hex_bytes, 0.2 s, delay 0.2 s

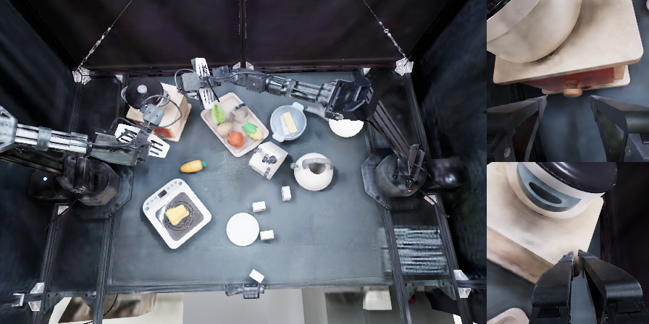R -204 851 550, -85 50 14, -15 -48 86, 3. L -302 892 415, -9 77 63, 89 35 -30, 45. Camera 974, 0 94 34, 100 0 0

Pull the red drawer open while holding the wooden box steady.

8038007FC7FB802802F027F880083F800800800492
